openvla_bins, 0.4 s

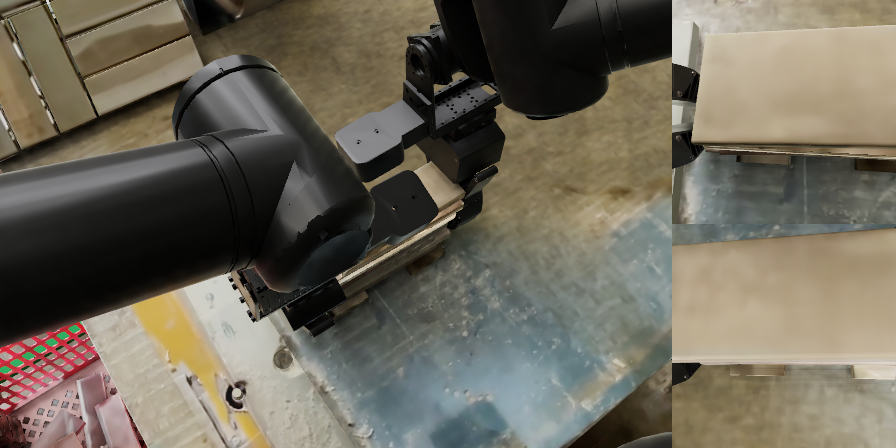R 131 -14 722, 11 61 79, -51 -64 57, 14. L -50 79 674, -12 27 96, 52 84 -17, 13. Camera 670, 0 -45 -89

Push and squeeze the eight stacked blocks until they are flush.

117 134 125 128 128 128 35 138 123 131 128 129 127 36
